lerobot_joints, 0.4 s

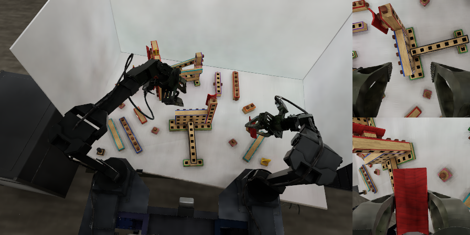R joints -34 -14 53 47 69 -45, 240 -266 192, 24 64 -73, -15 -72 -67, 43. L joints -29 -7 16 -25 65 -103, 297 34 299, 7 -46 -88, -98 12 -14, 54. Camera -197 31 996, 50 3 -87, 7 -100 1
{"right_j1.pos": -33.9, "right_j2.pos": -13.8, "right_j3.pos": 52.5, "right_j4.pos": 46.6, "right_j5.pos": 69.4, "right_j6.pos": -45.0, "right_grip.pos": 64, "left_j1.pos": -28.6, "left_j2.pos": -6.8, "left_j3.pos": 16.1, "left_j4.pos": -25.1, "left_j5.pos": 64.7, "left_j6.pos": -102.6, "left_grip.pos": 80}

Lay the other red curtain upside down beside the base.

{"right_j1.pos": -33.0, "right_j2.pos": -12.4, "right_j3.pos": 53.7, "right_j4.pos": 51.9, "right_j5.pos": 72.3, "right_j6.pos": -45.7, "right_grip.pos": 0, "left_j1.pos": -31.8, "left_j2.pos": -4.2, "left_j3.pos": 13.6, "left_j4.pos": -27.0, "left_j5.pos": 64.2, "left_j6.pos": -109.5, "left_grip.pos": 78}
